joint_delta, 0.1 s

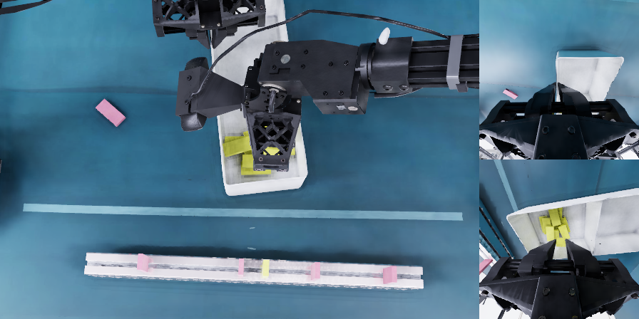R joints -11 25 3 1 63 -9, 86 -32 60, 1 -2 -100, 100 -4 1, 20. L joints 29 27 -4 1 66 -68, 227 60 62, 0 0 -100, 12 -99 0, 2. Camera -167 6 798, 27 1 -96, 1 -100 -1

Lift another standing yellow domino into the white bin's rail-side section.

R500486490499520501513 L499498505500497496498
